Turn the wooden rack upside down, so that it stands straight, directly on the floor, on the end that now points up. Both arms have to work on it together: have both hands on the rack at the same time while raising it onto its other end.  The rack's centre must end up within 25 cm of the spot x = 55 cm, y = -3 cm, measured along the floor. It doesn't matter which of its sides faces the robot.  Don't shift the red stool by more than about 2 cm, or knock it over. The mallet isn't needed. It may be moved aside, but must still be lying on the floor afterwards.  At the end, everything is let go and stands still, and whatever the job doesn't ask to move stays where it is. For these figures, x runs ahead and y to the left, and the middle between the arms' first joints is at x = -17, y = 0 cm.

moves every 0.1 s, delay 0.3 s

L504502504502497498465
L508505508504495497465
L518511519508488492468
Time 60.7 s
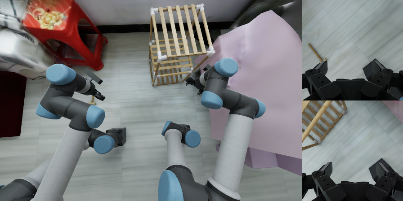C581 R572666296498600498577500436085 L421665287500600498579499439085

L525516526510483489483
L537524539514476481500
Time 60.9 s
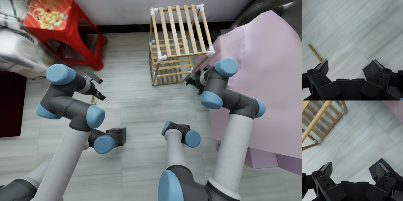C581 R572666296498600498577500436085 L423665288502600500581499441067

L543528545515473477500
L548532551515472472500
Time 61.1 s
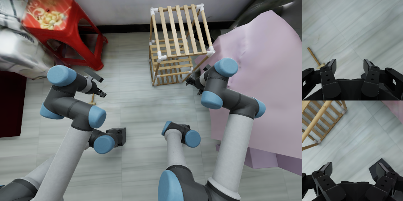C581 R572666296498600498577500436085 L427667293508599508586497450050

L549532551513473471500
L550533552510476468500
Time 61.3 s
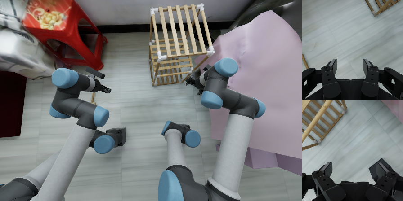C581 R572666296498600498577500436085 L433670299517597517591491460050

L550533551508478466500
L549533551506482465500
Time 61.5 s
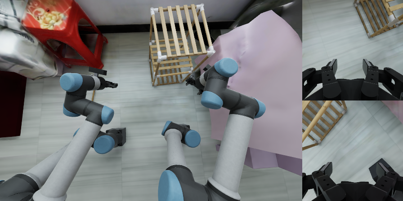C581 R572666296498600498577500436085 L442675309530590530594477475050

L549533550505484464500
L549533550503488464500
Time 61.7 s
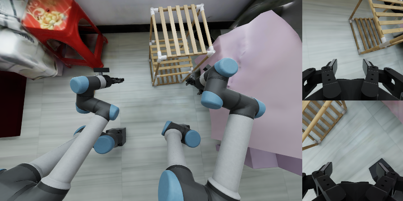C581 R572666296498600498577500436085 L451681319543580542590459487050

L550534550502491463500
L550533551500496464500
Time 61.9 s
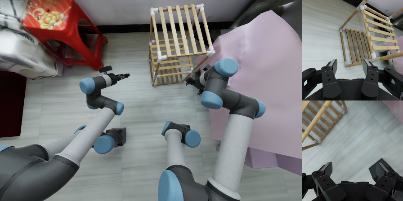C581 R572666296498600498577500436085 L461686329554567551580440494050

L550532551500499464500
L546529547499502467500
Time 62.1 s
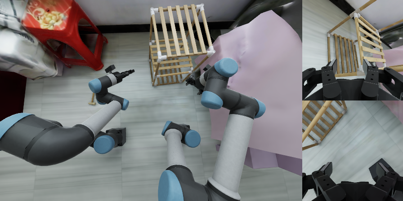C581 R572666296498600498577500436085 L472693341566547558559419499050

L543528544498503470500
L535523535498505477500
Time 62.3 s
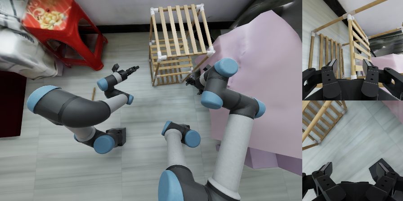C581 R572666296498600498577500436085 L479697348573535559544410499050

L529520529498505482500
L518514518499504489500
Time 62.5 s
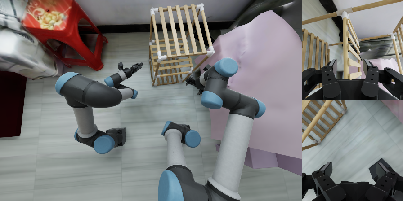C581 R572666296498600498577500436085 L490702359580515558519402499050

L512511512498503492500
L505506504499502497500
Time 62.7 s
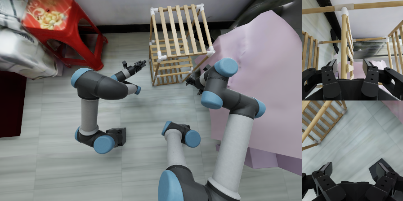C581 R572666296498600498577500436085 L494705363583507556509400499050

L503504501
L500503499
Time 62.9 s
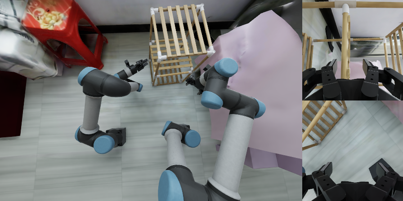C581 R572665296498600498577500436085 L498707367584501553502400499050

L500502499
L499502499
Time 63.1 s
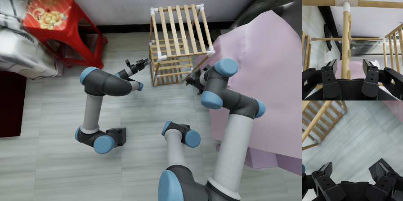C581 R572665296498600498577500436085 L499708368585500552500400500050

L499502499
hold
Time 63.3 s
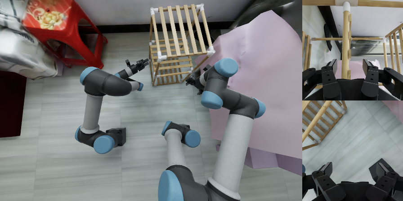C581 R572665296498600498577500436085 L499708368585500552500400500050

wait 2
L505502503
L510502505
L519502510
L525502513
L525502514
L521502512
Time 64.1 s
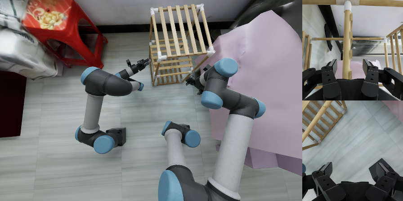C581 R572665296498600498577500436085 L501708369585500552500400500050

L514501508
L510501505
